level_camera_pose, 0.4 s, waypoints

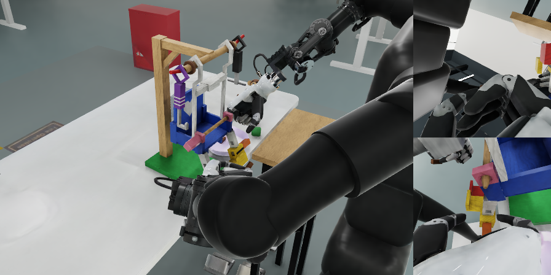R 96 559 888, -24 58 -78, -78 36 51, 45, tips -3 97 204, -6 164 211, -16 119 142, -33 121 143, -50 129 144. L 99 543 697, 85 -2 52, -48 35 80, 7, tips 40 118 196, 43 149 198, 41 120 137, 59 124 134, 77 131 132. Camera 686, 1 55 84, 100 -1 0
R524640472476558422422536551045t500500500i500500500m500500500r500500500l500500500 L525636424585498552452535580007t500500500i500500500m500500500r500500500l500500500

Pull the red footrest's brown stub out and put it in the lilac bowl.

R534637466469558425407498537045 L525635425585495552452534581000t500499500i500501500
